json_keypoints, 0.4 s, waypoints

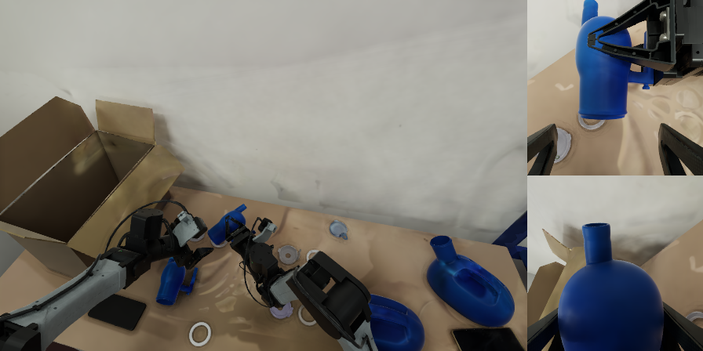R 440 41 138, 87 50 2, 19 -30 -93, 66. L 374 126 162, 54 -61 -57, -81 -57 -15, 80. Camera -42 -52 864, 69 0 -73, 0 -100 0
{"right": {"points": [335.7, -18.5, 136.1, 431.4, 54.1, 178.4, 447.9, 28.6, 98.4]}, "left": {"points": [309.2, 199.5, 231.1, 333.8, 97.1, 154.7, 414.7, 154.6, 169.6]}}

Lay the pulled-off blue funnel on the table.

{"right": {"points": [335.7, -18.4, 136.2, 435.4, 48.1, 159.6, 444.1, 34.7, 117.5]}, "left": {"points": [349.8, 168.6, 196.2, 371.9, 64.2, 121.6, 454.9, 118.9, 137.6]}}
